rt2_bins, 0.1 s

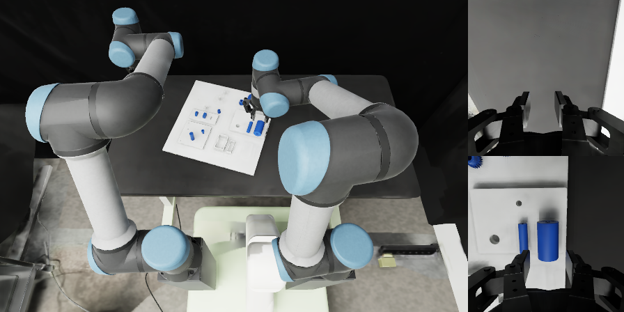R 493 -34 113, -1 0 -100, -32 -95 0, 39. L 654 416 133, -9 4 -100, -31 -95 -1, 27. Camera -144 47 1025, 46 2 -89, -1 -100 -2

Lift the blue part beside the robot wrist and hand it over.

0 131 133 136 138 134 106 173 122 105 128 129 132 128 172
